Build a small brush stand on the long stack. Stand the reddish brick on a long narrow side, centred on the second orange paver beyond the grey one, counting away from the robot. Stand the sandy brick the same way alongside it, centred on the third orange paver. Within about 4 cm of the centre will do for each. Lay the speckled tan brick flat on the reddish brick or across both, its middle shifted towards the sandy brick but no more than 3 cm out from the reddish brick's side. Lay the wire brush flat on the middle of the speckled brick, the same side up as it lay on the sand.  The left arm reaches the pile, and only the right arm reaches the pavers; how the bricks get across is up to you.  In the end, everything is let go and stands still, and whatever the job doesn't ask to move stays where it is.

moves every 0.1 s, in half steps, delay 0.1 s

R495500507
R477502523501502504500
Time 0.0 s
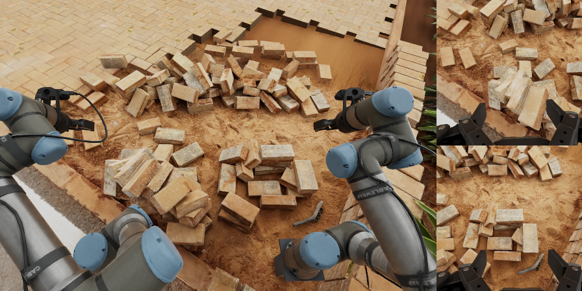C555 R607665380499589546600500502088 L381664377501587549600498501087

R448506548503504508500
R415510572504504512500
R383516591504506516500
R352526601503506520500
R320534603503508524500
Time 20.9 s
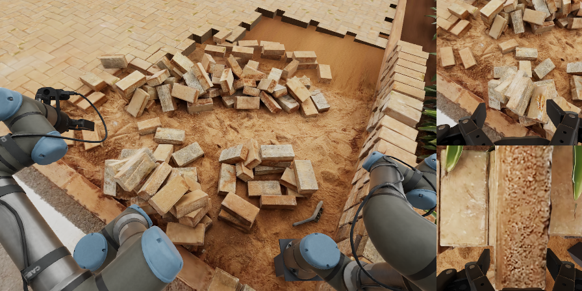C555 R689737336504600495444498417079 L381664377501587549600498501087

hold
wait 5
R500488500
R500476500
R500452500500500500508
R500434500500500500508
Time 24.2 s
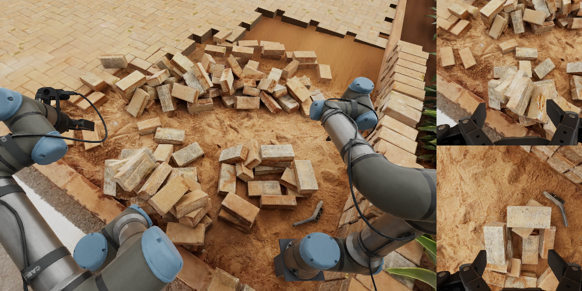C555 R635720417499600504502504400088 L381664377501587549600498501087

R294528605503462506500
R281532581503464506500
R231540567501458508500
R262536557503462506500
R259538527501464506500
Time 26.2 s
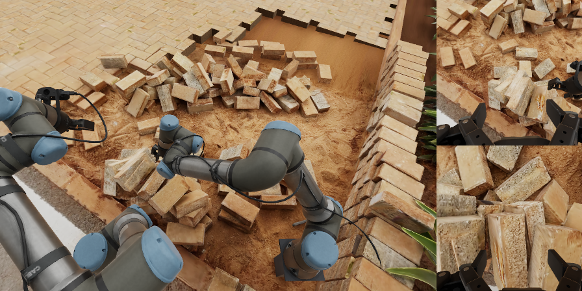C555 R434757386479597491590515458088 L381664377501587549600498501087

R476508475
R493504495
R500504500
R500504500
R500504500
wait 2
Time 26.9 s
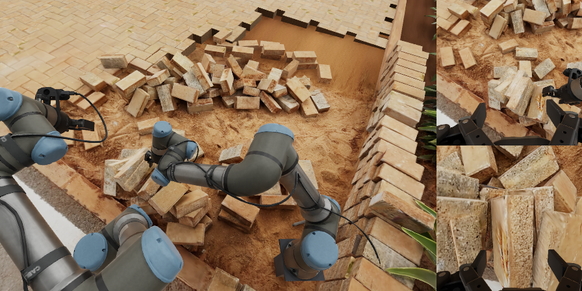C555 R431758383479597491590516460088 L381664377501587549600498501087

hold
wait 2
R498512500
R494524499
R494532497
R494532497
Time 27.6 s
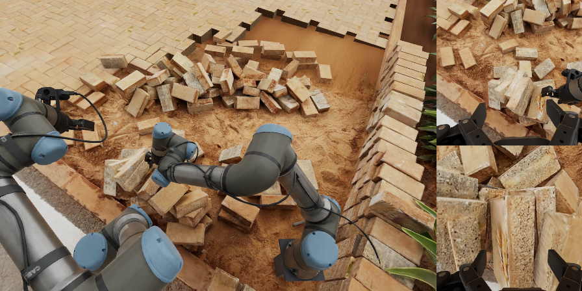C555 R430761383479597491590516460088 L381664377501587549600498501087

R495526497
R495528497
R494528497
R494534497
R494532497
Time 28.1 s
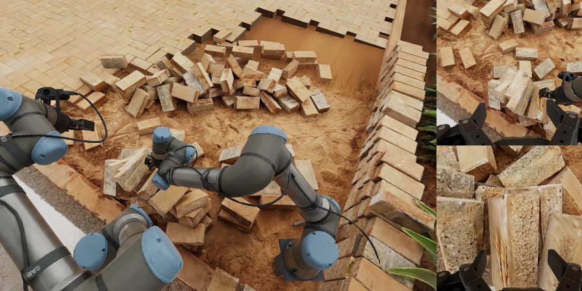C555 R428768383479597491590516460088 L381664377501587549600498501087

R494526497
R494522499
R494522499
R496520499
R495518497
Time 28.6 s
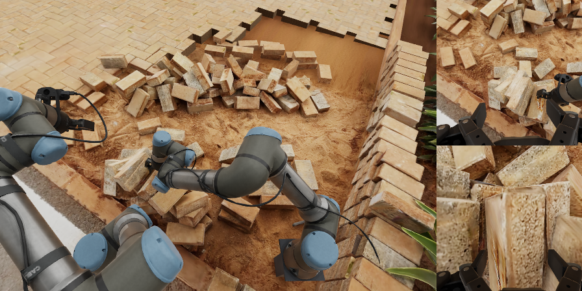C555 R427773382479597491590516460088 L381664377501587549600498501087

R495514497
R498512498
R498508498
R498508500
R496504501
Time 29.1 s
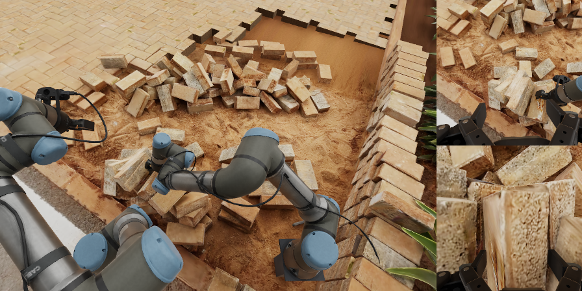C555 R427776382479597491590516460088 L381664377501587549600498501087

R494500503500502502500
R494494503501502506500
R494494503503502510500
R496490503506502513500
R495482507508504517500
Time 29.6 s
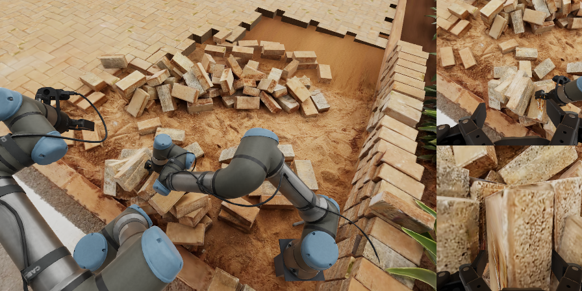C555 R425776382475596492589520460088 L381664377501587549600498501087

R493478507511506519500
R491474507511506521500
R491470505513506520500
R489468506513506520500
R489472506512506514500
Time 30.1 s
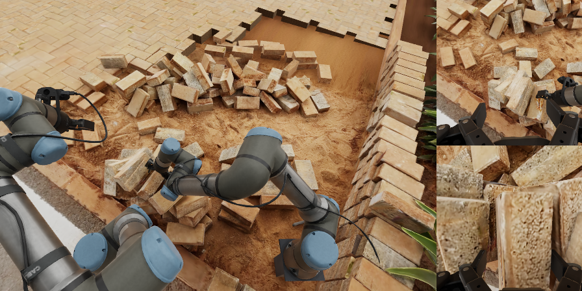C555 R424772383460592502583537459088 L381664377501587549600498501087

R488474504510504513500
R488482504504502501500
R490486501501502492500
R486490502498500484500
R488494502498500484500
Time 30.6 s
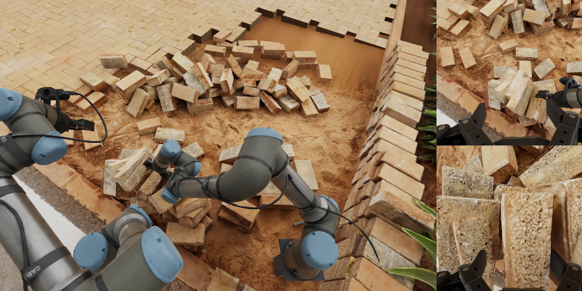C555 R422770384460591506582539458088 L381664377501587549600498501087

R486490504501500490500
R490494503503502494500
R490494503
R490494501
R492496501502500500500
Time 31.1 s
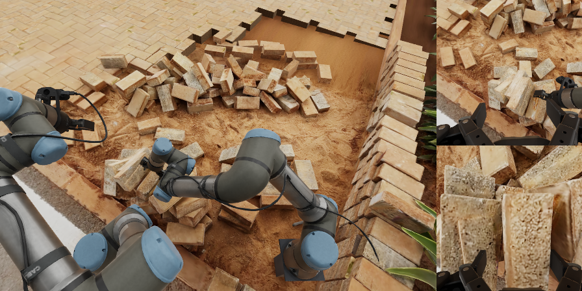C555 R420768384466594507584534458088 L381664377501587549600498501087

R494496501
R494496501
R494496501502502500500
R494496501
R494496501
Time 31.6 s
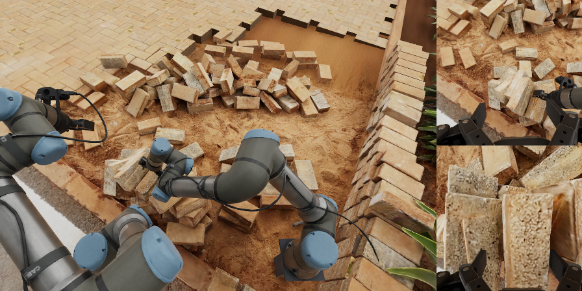C555 R418767385467594508584534458088 L381664377501587549600498501087

R494496501502500500500
R496498501
R496498501
R494498501502500498500
R494498501
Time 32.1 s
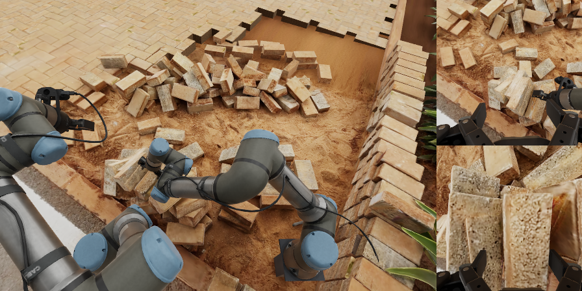C555 R417767385467594509584534458088 L381664377501587549600498501087

R494498501
hold
hold
hold
hold
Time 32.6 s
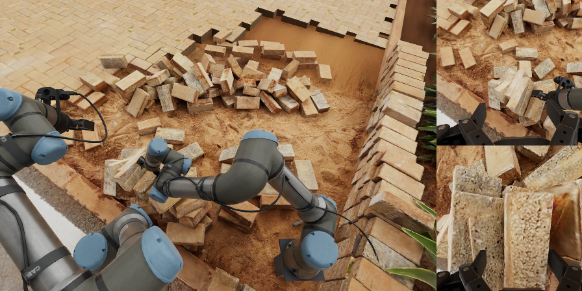C555 R417767385467594510585534459088 L381664377501587549600498501087

R501508492497502494500
R500518486494502489500
R498524482492502485500
R498526484492502485500
R498524482490502483500
R500524482490502483500
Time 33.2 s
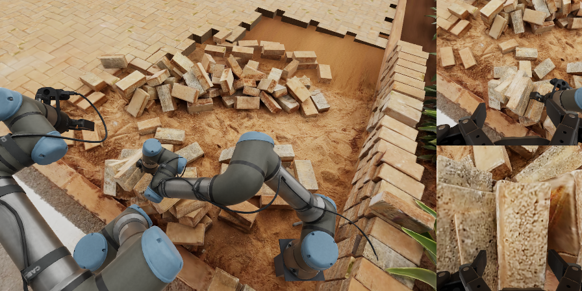C555 R416771382477597506587523456088 L381664377501587549600498501087

R498514488493502491490
R499508494497502496490
R500500500500500500490
hold
hold
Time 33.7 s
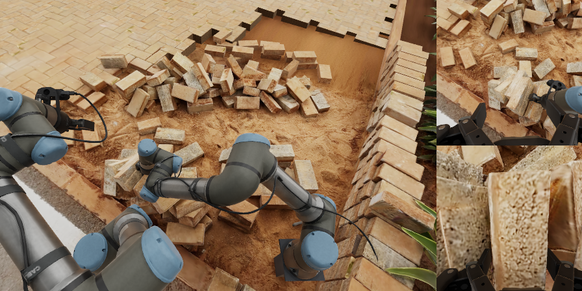C555 R416773380483598502588517455078 L381664377501587549600498501087

hold
hold
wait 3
R500500500500500500460
R500500500500500500460
R500500500500500500460
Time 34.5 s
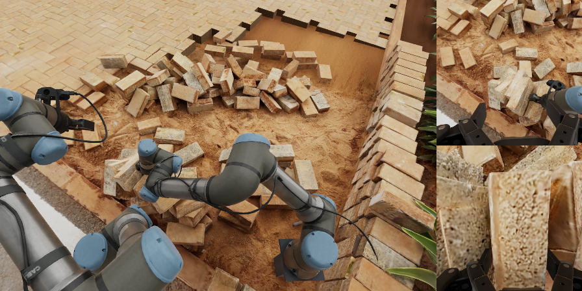C555 R416773380483598502588516455065 L381664377501587549600498501087

R504496499500500500460
R502498500500500500460
R502498500500500502460
hold
hold
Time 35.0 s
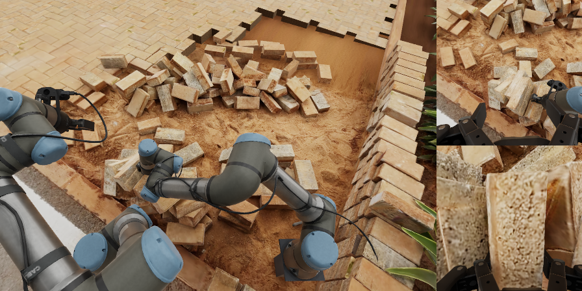C555 R417773380482598502588517455064 L381664377501587549600498501087

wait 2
R498496500
R498492500
R498490500
R496486501
R494484501
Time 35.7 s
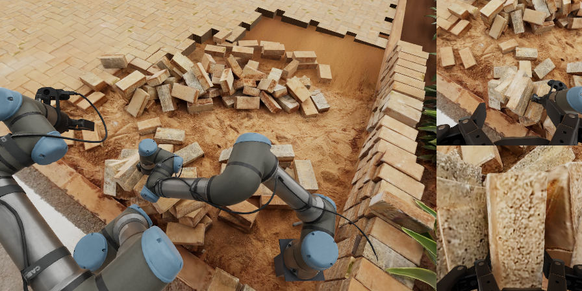C555 R417773380483598502588516455064 L381664377501587549600498501087

R494480501500502500490
R494476499502504502490
R494472497
R495466495503504504490
R493462495501506504490
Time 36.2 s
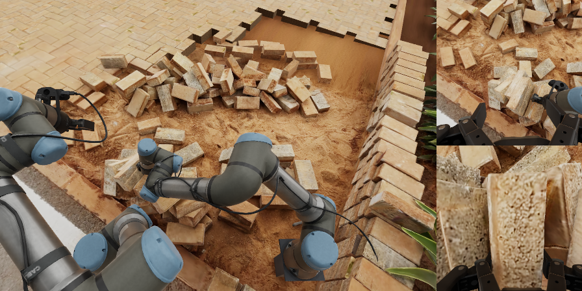C555 R418771379484599502587516453062 L381664377501587549600498501087

R495458495
R494454497
R494444499
R492436501
R496424501
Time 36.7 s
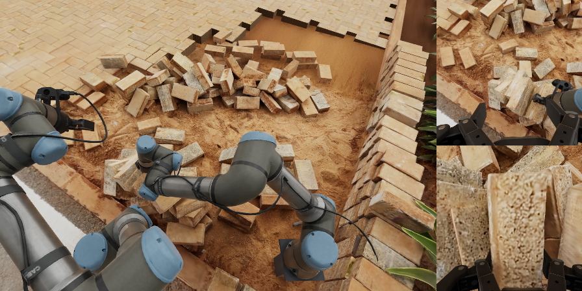C555 R418764378484599502586515451062 L381664377501587549600498501087

R502418502
R515410504
R525406507502496502490
R546404514502490502490
R561410520502486500490
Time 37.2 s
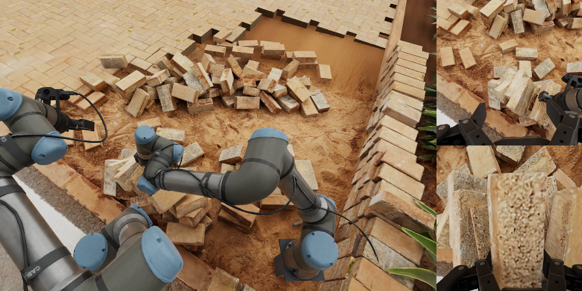C555 R423745379484599502587516453062 L381664377501587549600498501087

R581418529502480500490
R585422531504476499490
R593424532506468497490
R591424532506466497490
R591422532506462497490
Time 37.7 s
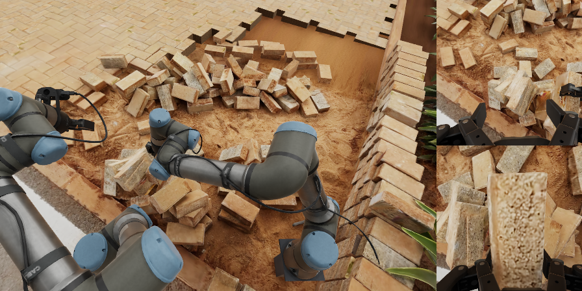C555 R442731385486599501594513470062 L381664377501587549600498501087

R591424532506462497490
R591424532505460495490
R593426534505460495490
R593424534505460495490
R591422532506460497490
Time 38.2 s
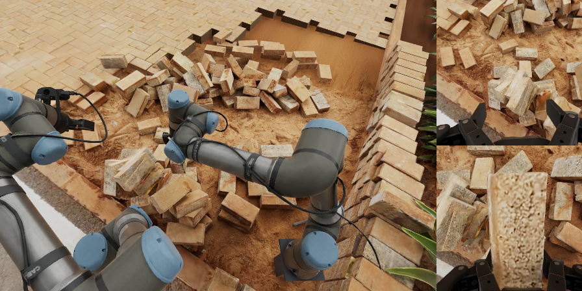C555 R466715392491600501600509504062 L381664377501587549600498501087

R593424532506460497490
R591424532506460497490
R591424534508460497490
R591424534507460495490
R587426532506462497490
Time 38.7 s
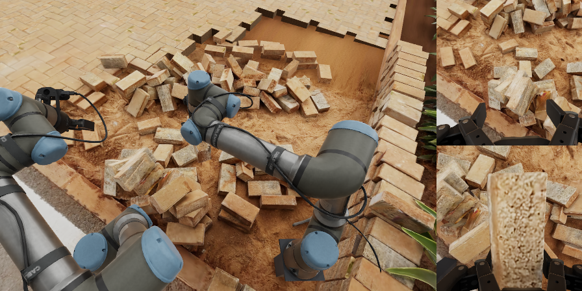C555 R486701399495600502594504533062 L381664377501587549600498501087

R583430531506462497490
R560446522504472499490
R541458517504482499490
R515476508502492500490
R507484505
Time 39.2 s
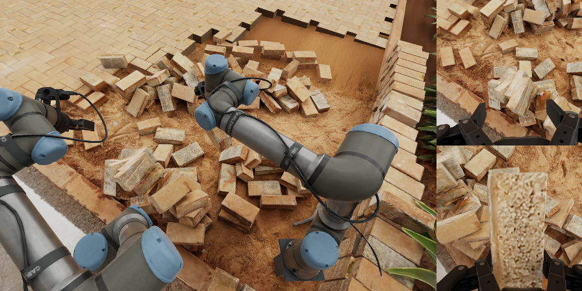C555 R501691404498600503585501553062 L381664377501587549600498501087

R498490502
R496490503
R496490503
R496492503
R498494500
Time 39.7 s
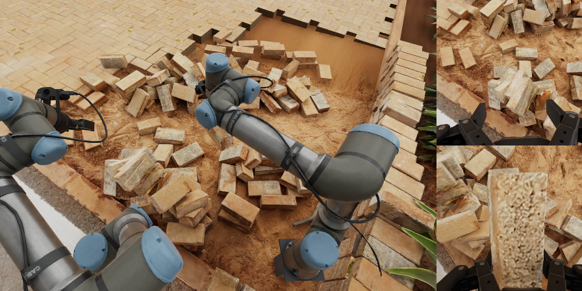C555 R502690404498600503584500554062 L381664377501587549600498501087

R498494500
R503496504
R516500514
R538504529
R563510546500498500490
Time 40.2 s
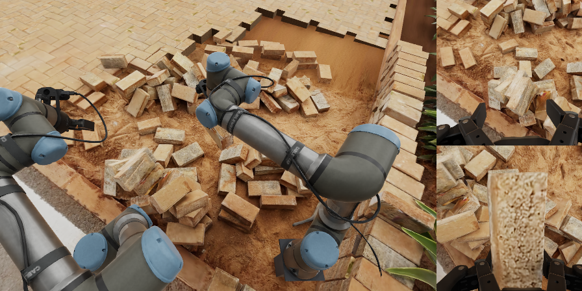C555 R504690405497600504584500554062 L381664377501587549600498501087

R585514557500496500490
R606518566500494500490
R629526571500494500490
R650528576500494500490
R670530574500494500490
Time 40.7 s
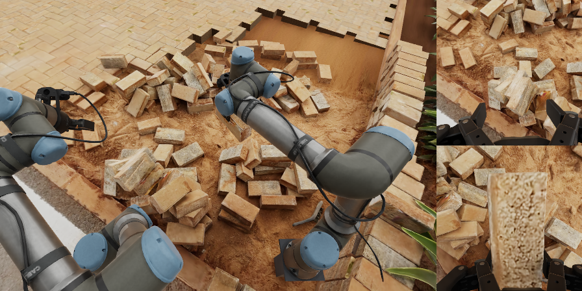C555 R530694421497600504582500558062 L381664377501587549600498501087

R689532569500492498490
R706536558500492498490
R721536548500490498490
R735538532500490500490
R745540517500490500490
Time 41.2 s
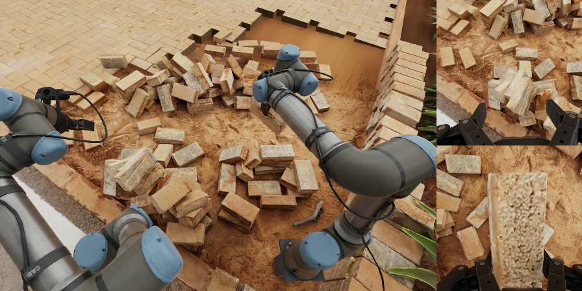C555 R578701434497600504577500563062 L381664377501587549600498501087

R752542496498492500490
R753540475498490500490
R752542453498490500490
R747542434500490500490
R741542414500490500490
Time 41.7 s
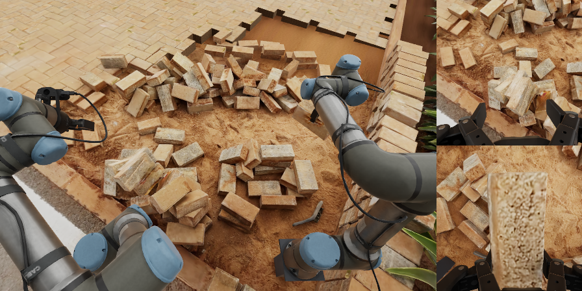C555 R636709427497600503572500569062 L381664377501587549600498501087

R730540398500490502490
R716540381500490502490
R700540369500490502490
R682538358500490500490
R664534354500492502490
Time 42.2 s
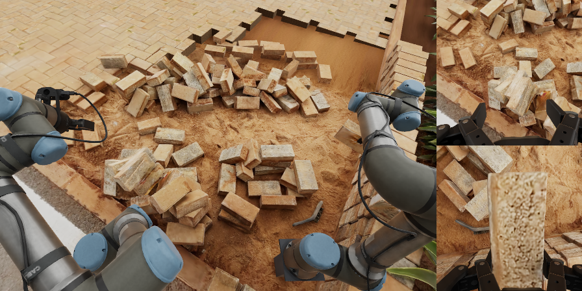C555 R685717400496600504566500575062 L381664377501587549600498501087

R643534351500492502490
R623530356500492502490
R604530359500492500490
R587526371
R570524381500496502490
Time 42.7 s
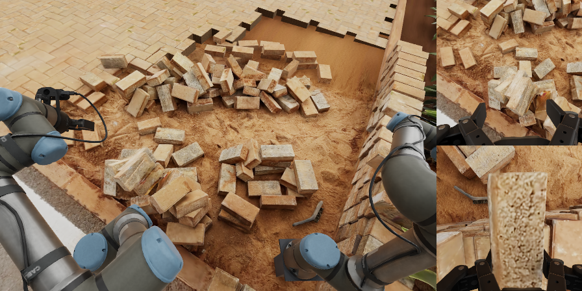C555 R713724367495600504562500579062 L381664377501587549600498501087

R557518399500496502490
R541518418
R528514440500496500490
R517510463
R506506483
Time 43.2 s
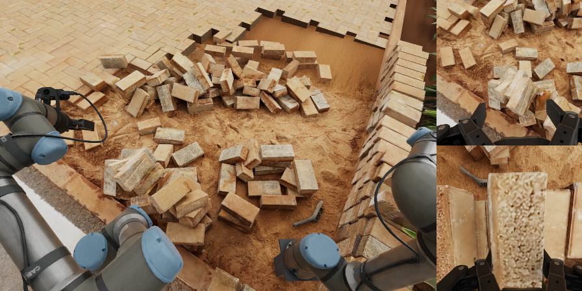C555 R722726350495600504560500580062 L381664377501587549600498501087

R501504496
hold
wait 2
R500514500
R500526500
R500534500
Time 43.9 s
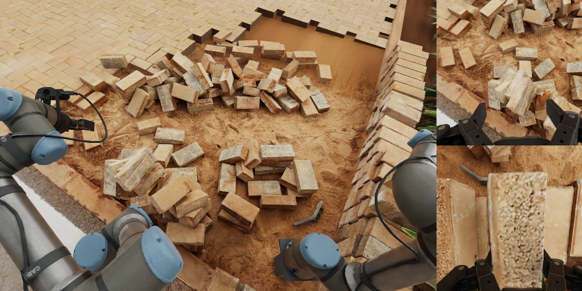C555 R723729349495600504559500580062 L381664377501587549600498501087

R500530500
R500526500
R500524500
R500520500
R500516500
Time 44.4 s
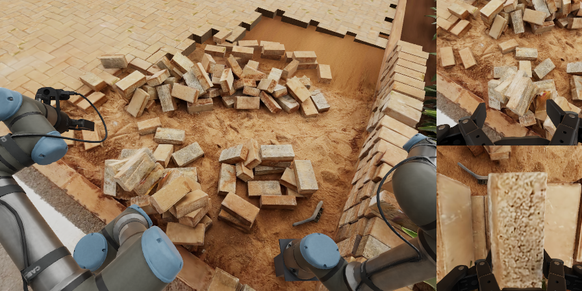C555 R723734349495600504559500580062 L381664377501587549600498501087

R500512500
R498510500
R500508500
R500506500
R500504500500500500517
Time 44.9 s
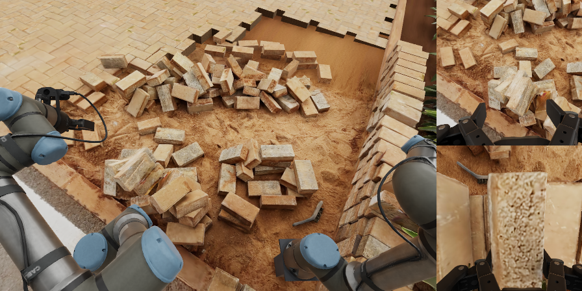C555 R723736349495600504559500580062 L381664377501587549600498501087

R500502500500500500517
R498502500500500500517
R498502498500500502512
R498504498
R498504498
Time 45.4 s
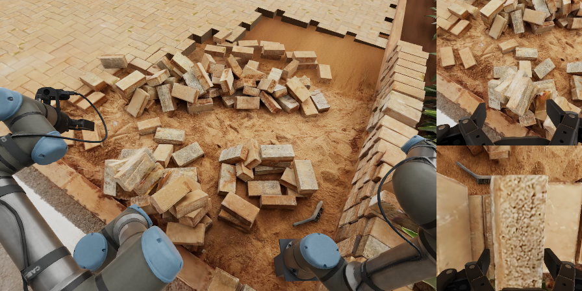C555 R723736349494600504559500580079 L381664377501587549600498501087

hold
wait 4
R500488500
R500476500
R500448500500500500509
R502430500500500498508
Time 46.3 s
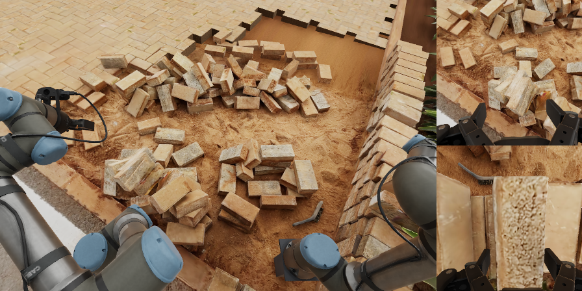C555 R723734349494600504559501580079 L381664377501587549600498501087

R493406507502496498508
R484394512502492498500
R454398531502478500500
R433410544502466498500
R417422556504458497500
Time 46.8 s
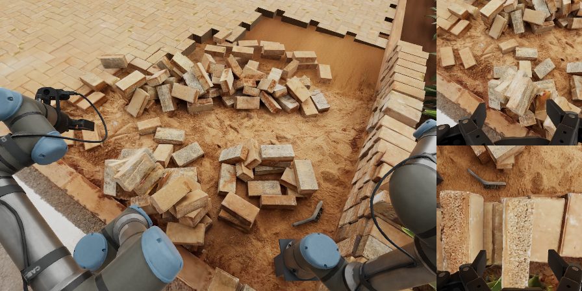C555 R716712353494600504550500587088 L381664377501587549600498501087

R417422556504458497500
R415424554502458498500
R415422554502458498500
R431436544504466497500
R448452535504474497500
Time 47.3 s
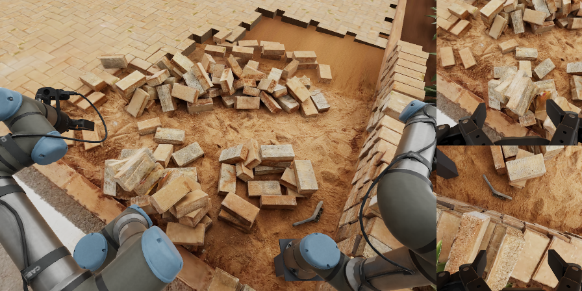C555 R698697364494600503522498598088 L381664377501587549600498501087

R474474518502486500500
R489486508500494500500
R500496500
hold
hold
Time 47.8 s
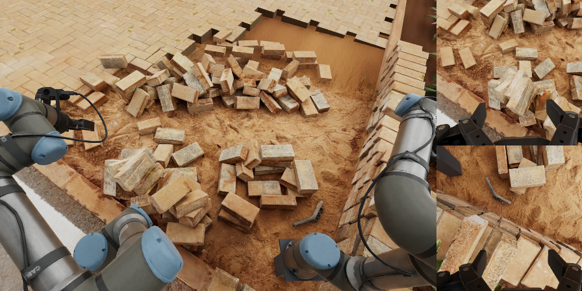C555 R693693368494600504513497599088 L381664377501587549600498501087

R500500502
R499504506500494502500
R500510514499488504500
R499516522497482506500
R498522531495478509500
R495528537494472513500
R494534545494466515500
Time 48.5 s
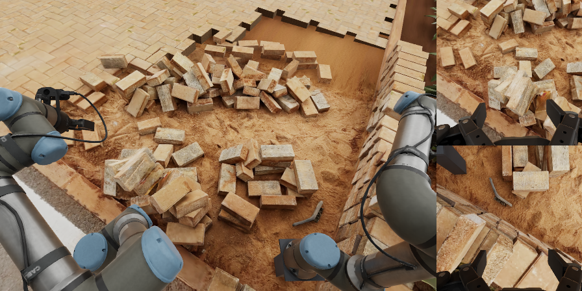C555 R693696372489599501502499600088 L381664377501587549600498501087

R495540549495462519500
R493546553495458521500
R490554556495454523500
R488560560495452525500
R486566562496450529500
